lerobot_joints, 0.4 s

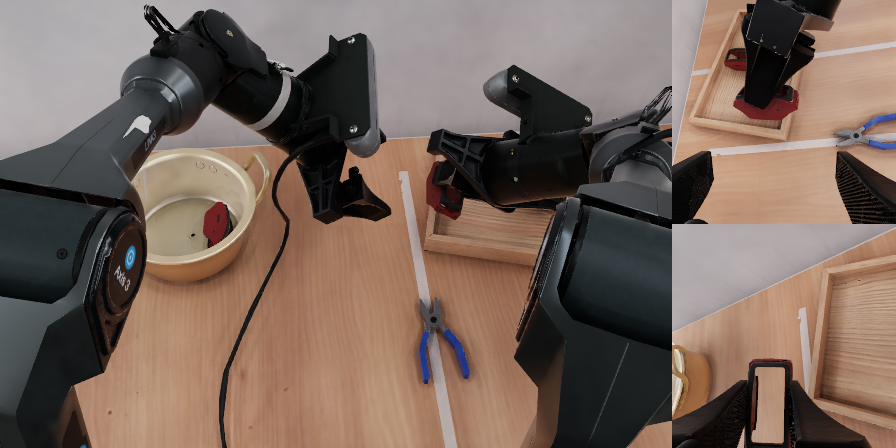R joints -30 97 -57 56 49 -47, 380 -174 117, 54 45 -71, -6 -82 -56, 29. L joints -18 105 -80 -45 61 98, 358 -86 154, 7 -66 -75, -99 3 -11, 82. Camera -133 -22 713, 61 -3 -79, -5 -100 0
{"right_j1.pos": -29.6, "right_j2.pos": 97.4, "right_j3.pos": -56.8, "right_j4.pos": 56.1, "right_j5.pos": 49.2, "right_j6.pos": -47.3, "right_grip.pos": 29, "left_j1.pos": -18.2, "left_j2.pos": 105.3, "left_j3.pos": -80.3, "left_j4.pos": -45.0, "left_j5.pos": 60.8, "left_j6.pos": 97.9, "left_grip.pos": 82}

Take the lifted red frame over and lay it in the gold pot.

{"right_j1.pos": -31.9, "right_j2.pos": 97.5, "right_j3.pos": -53.8, "right_j4.pos": 65.9, "right_j5.pos": 57.3, "right_j6.pos": -56.5, "right_grip.pos": 22, "left_j1.pos": -19.3, "left_j2.pos": 104.9, "left_j3.pos": -79.8, "left_j4.pos": -47.4, "left_j5.pos": 59.7, "left_j6.pos": 99.2, "left_grip.pos": 82}
